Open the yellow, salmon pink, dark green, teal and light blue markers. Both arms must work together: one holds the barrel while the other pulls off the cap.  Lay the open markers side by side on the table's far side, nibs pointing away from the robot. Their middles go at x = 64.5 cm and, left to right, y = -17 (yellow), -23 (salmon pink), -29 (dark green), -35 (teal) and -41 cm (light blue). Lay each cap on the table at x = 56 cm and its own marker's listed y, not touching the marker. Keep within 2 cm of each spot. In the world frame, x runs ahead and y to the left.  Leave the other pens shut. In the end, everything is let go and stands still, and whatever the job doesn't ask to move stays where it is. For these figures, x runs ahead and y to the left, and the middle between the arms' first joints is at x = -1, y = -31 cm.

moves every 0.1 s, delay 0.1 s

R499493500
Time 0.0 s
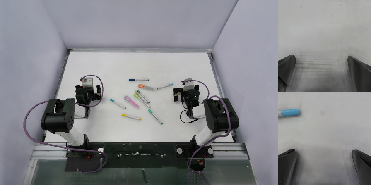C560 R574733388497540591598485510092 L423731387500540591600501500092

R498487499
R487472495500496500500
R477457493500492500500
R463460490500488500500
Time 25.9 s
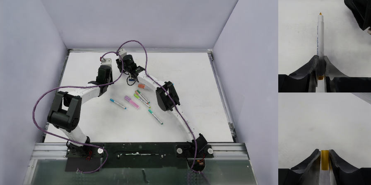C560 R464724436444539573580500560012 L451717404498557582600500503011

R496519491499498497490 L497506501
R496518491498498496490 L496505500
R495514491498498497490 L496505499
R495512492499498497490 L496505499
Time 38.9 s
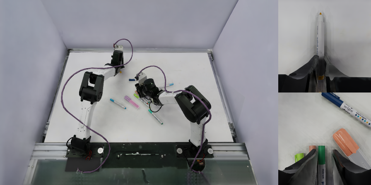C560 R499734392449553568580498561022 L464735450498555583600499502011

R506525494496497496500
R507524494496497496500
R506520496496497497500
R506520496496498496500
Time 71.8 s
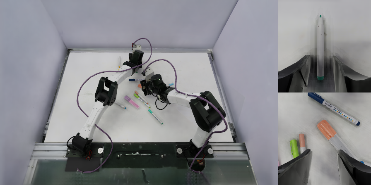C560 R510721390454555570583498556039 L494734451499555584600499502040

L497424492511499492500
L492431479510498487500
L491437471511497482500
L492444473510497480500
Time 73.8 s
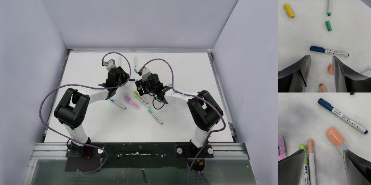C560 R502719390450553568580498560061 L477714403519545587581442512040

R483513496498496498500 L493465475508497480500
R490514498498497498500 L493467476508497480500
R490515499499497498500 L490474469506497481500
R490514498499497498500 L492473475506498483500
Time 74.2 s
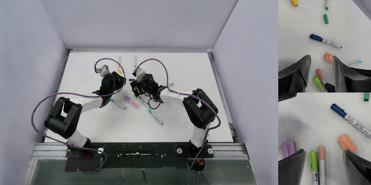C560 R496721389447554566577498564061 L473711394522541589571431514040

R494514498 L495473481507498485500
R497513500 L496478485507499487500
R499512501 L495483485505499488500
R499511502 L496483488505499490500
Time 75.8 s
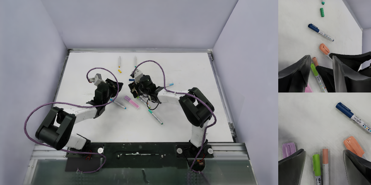C560 R493724389446554564576498565061 L470710385526534591558420513040

R502507499 L499492499503499498500
R502504498 L499492499503499498500
R503504498 L499492500503499498500
R503505498 L500492499503500498500
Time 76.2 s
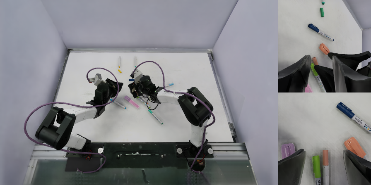C560 R493725389446554564576498565061 L470710385526534591558420513040

R503505498 L500492499503500498500
R503505498 L500492499503500498500
R503505497 L500492499503500497500
R503505497 L500492499503500498500
R503505498 L500493500503499498500
R503505497 L500492500503499498500
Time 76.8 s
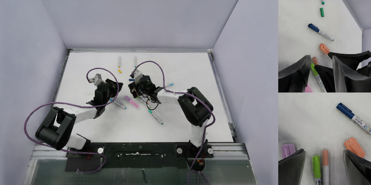C560 R493725389446554564576498565061 L470710385526533591558420513040

R503505497 L500492500503499498500
R503505497 L500493499
R504505497 L500494499
R503505498 L500494499
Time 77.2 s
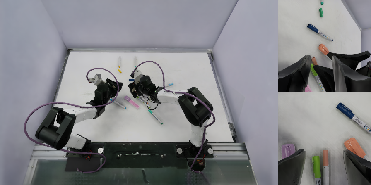C560 R493725389446554564576498565061 L470709385526533591558419513040

R503505498 L500494499
R503504498 L500493499
R503504498 L500494499
R503504498 L500494499
R503504498 L500494499
R503504498 L500493499
R503504498 L500493500
R502502499 L500493500
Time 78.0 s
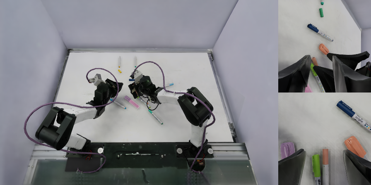C560 R493726389446555564575498566061 L470710385526533591558419513040

L501493500
L501493500
L500493500
R502502501500500500461 L500493500
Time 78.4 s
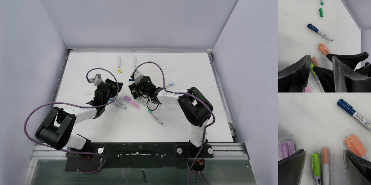C560 R494727389446555564575498566061 L470710385526533591557419513040

R504505501500500500461 L500494500
R506512501500500500472 L500494500
R507518501 L500494500
R505520502 L500494500
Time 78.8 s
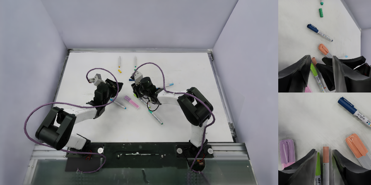C560 R494728388446555563575498566023 L470709385526532591557419512040

R504519503 L500494499
R503513505 L500494499
R504513504 L500495499
R506517502 L500494500
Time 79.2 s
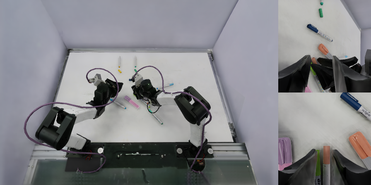C560 R494732388444554564574498567023 L470709385526532591557419512040

R508521499497500498500 L500494500
R510525497496501496500 L500494500
R512529494494501495500 L500494500
R513530493493501494500 L500494500
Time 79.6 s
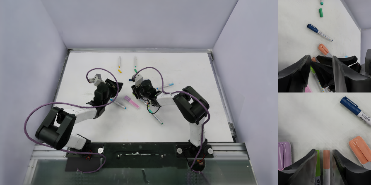C560 R493732389442550565574498567023 L470709385526532591557419512040

R514531492493501493500 L500494500
R515531492492501493477 L500494500
R515531491492501492477 L500494500
R516531491492502492486 L500495500
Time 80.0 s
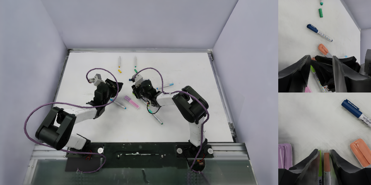C560 R492732389441548565574498568007 L470709385526532591557419512040

R516530490491501492500 L500496500
R516530490491501492500 L500497500
R515530490491501492500 L500498499
R516530490491502492500
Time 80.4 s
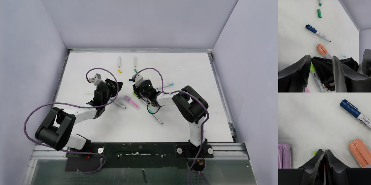C560 R492732390441548565574498568000 L470708385526531591557418512040

R516530490491502492500
R516529490491502492500
R515527490491502492500
R516514490491501492500
R515500489491501492500
R515486490491501492500
R515471491492502493500
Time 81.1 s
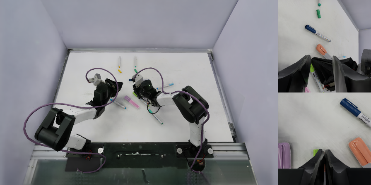C560 R493732389442550564574498568000 L470708385526531592556418511040

R511461496494502495500
R506453503497503500500
R502451507498504503500
R502462511495507509500
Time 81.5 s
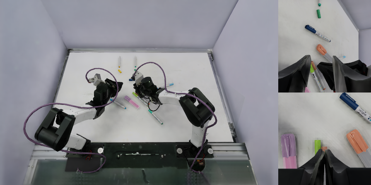C560 R495726386445557561573498568000 L470708385526531592556418511040

R501471513492509514500
R500476517490511519500
R497476519489512523500
R493474521489513526500
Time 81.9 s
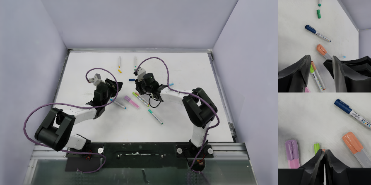C560 R496722389444556561578510562000 L470708385526531592556418511040

R489475523489513528500
R488477524489514528500
R488478525489514528500
R489477526489514528500
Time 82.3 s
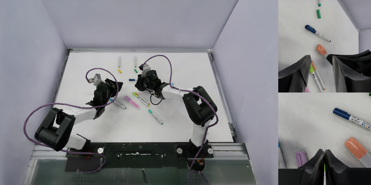C560 R495719393440551562580533550000 L470708385526531592556418511040

R490475527489514529500
R490474528490514529500
R491474527490514529500
R490474527490513529500 L501500500
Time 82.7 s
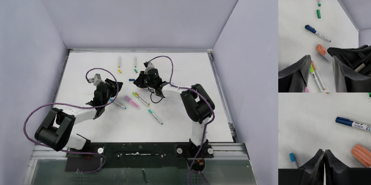C560 R493718398438544565575556534000 L470708385526531592556418511040

R491473527490513529500 L502500500
R492474527491513528500 L513500499500499496507
R493476525492512525500 L521500498500498493507
R495477520495509519500 L521500499500498493505
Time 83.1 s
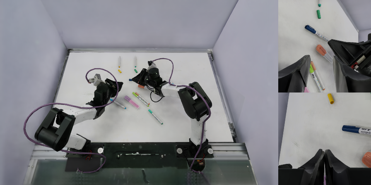C560 R491716403437538568564575518000 L471708384526530592555417511044

R496482518497507515500 L518503503500497494500
R498484516499506511500 L513504507500496495500
R499488516500505509500 L511503508501496496500
R500492514501504507500 L512501509501497497500
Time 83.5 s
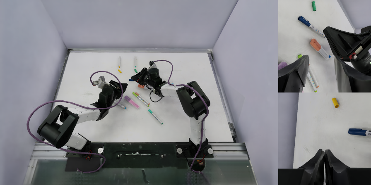C560 R490715405436534569555583510000 L477710382527530591551415513046

R501493513502504505500 L512498509502498497500
R501493512502503504500 L511497511502498498500
R502495511502503504500 L511496511502499498500
R502497510502503503500 L510496511502499498500
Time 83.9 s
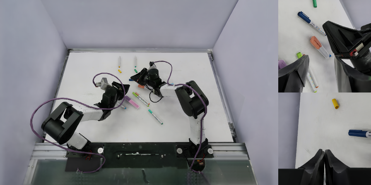C560 R490716406436533569553584510000 L480712382527531591550415514046

R502499510501503503500 L510496510502499498500
R503498509501502502500 L509496509
R503497508501502502500 L507495509
R503495508501502502500 L505494509
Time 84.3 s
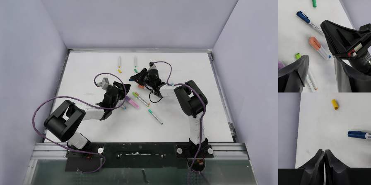C560 R489717406436532570553585510000 L482713383526530592550414514046

R503494508501503502500 L505494509
R504495508501503502500 L504495508
R504496508501503502500 L504495508
R503496507 L504496508
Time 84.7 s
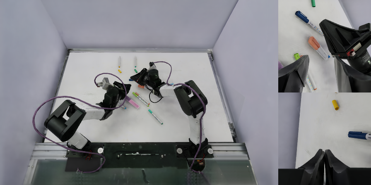C560 R489717406436531570552585511000 L482712383526530592549414514046

R503497507 L504496508
R504498507 L504496508
R504498507 L504496508
R504498507 L504495508
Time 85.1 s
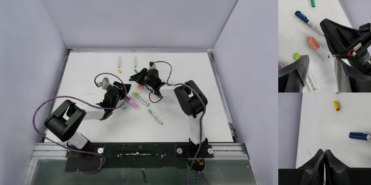C560 R489717407435530570552585511000 L482712383526530592549414514046

R504498507 L503496506
R504498507 L502497504
R504498507 L500499502
R503498506 L500499502
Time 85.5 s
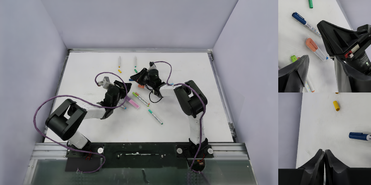C560 R489717407436530570552585511000 L483711385527529592549414513046

R502497505 L500499502
R501496504 L500499502
R500496504 L500499502
R500496503 L501499502
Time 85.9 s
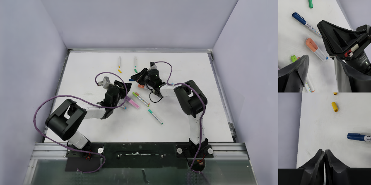C560 R490717407436530571551585510000 L483711385527529592549414513046

R500496503 L501499502
R500496503
R501496504
R501496503
R501496502502500498500 L496496499
R501496500503499496500 L491490498
R502497496506496491500 L482480495500499500500
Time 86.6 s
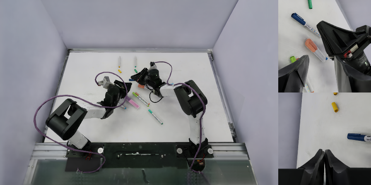C560 R490717407436530571551585510000 L483711385526529592549414513046

R503497491509493486500 L474471491
R504498486511490481531 L476478490
R505496481513488478531 L482495489498501502500
R505492478514486476540 L491519490495502504500
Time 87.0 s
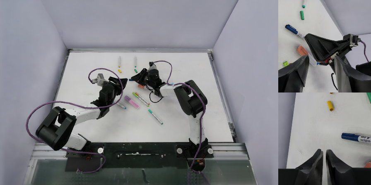C560 R491720407437533570560578517017 L477699385523522595544411510046

R506489476515486475533 L495532490493503506500
R504490475515485475528 L495531491494503505500
R503495471514484474513 L496526492495503505500
R502498470513484474500 L497518493497503503500
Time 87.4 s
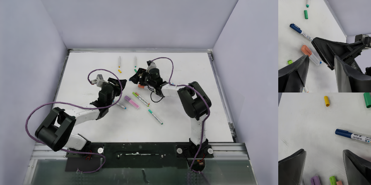C560 R493718403437538568572561533061 L476703384523525594546412512046

R503500470513484473500 L497512494498502503500
R505499471514484473500 L497512494498502503500
R506498472514485473500 L497513494497502503500
R507498472514485473500 L497513494497502503500
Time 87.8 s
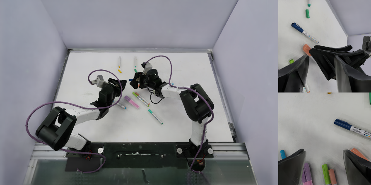C560 R493719397437544564578539549061 L476703384523525594546412512046

R507498473514486473500 L497513493497503503500
R507499474513486475500 L497513494497503503500
R508499475513487476500 L497513494497502503500
R508503480510490481500 L497513494497502503500
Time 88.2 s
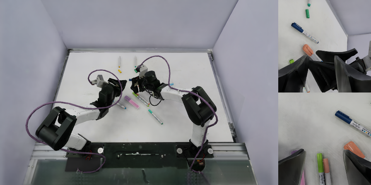C560 R494719392439550562576515563061 L476703384523525594546412512046

R507506483508492485500 L497513494497502503500
R505508487505495490500 L497513494497502503500
R504508490503496493500 L497513494497502503500
R501506492502497496500 L497513494497502503500
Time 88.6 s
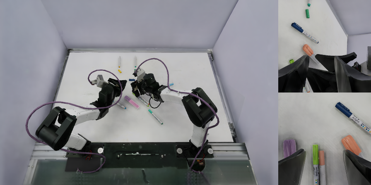C560 R496723389442554561573502568061 L476703384523525594546412512046

R499504493502498497500 L497513493497502503500
R499507493502498498500 L497513493497502503500
R499509493 L497512494498502503500
R498511493 L497510495498502503500
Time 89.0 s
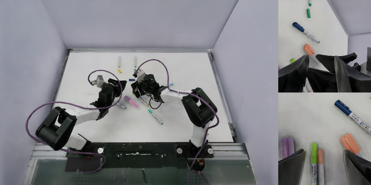C560 R496724389443554562573500568061 L476704384523526594546412513046

R498510494 L498510495498502502500
R498509493 L498509495498502502500
R498507493 L498509496498502502500
R498506493 L497509496498502502500
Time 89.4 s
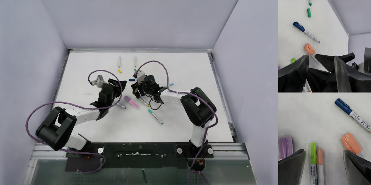C560 R496725389442554562573500568061 L476704384523526594547413513046

R498505493 L497509496498502502500
R498506493500498498500 L497509496498501502500
R498506493499498497500 L498509495498501502500
R498506493499498497500 L498509495498501502500
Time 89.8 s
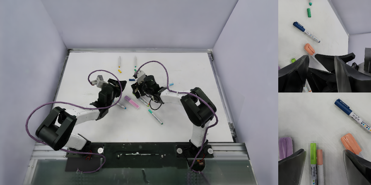C560 R496725389442553562573500568061 L476704384524526594547412513046

R498506492499498497500 L498509495498502502500
R498505492499498497500 L498509495498502502500
R498505492500498498500 L498509495498502502500
R498505493500498498500 L498509495498501502500
R498505492499498497500 L498509495498501502500
R498505492499498497500 L498509495498501502500
R499505492499498497500 L498509495498502502500
R498505492499498497500 L498509495498502502500
R498505492499498497500 L499508496499502502500
R498505492499498497500 L498506497
R499505492499498497500 L498505497
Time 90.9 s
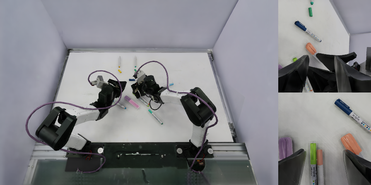C560 R496725389442553562573500568061 L476705383524527593547413513046

R498505492499498497500 L499505497
R499505493499498498500 L499504498
R500505494 L499504498
R501505494 L499504498
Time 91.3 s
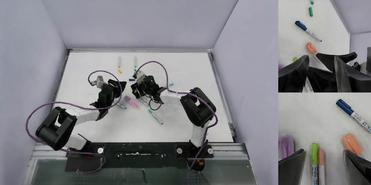C560 R496725388442553562573499569061 L475706383524527593548413513046

R501505494 L499504498
R501505494 L499504498
R501505494 L499504498
R500505494 L499503499
R500505494 L499501500
R500504495
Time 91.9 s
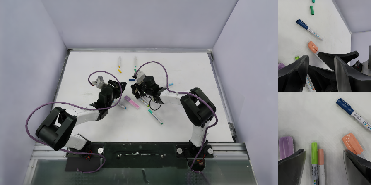C560 R496726388442553562572499569061 L475707383524528593549414513046

R500503496
R500503496
R500503496
R499506495
R498508494499498498500
R498509494
R497509495
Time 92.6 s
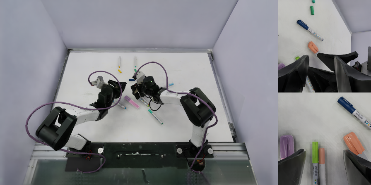C560 R496726387442554561572499569061 L475707383525528593549414513046

R498508496
R498505497
R498503498
R498501499
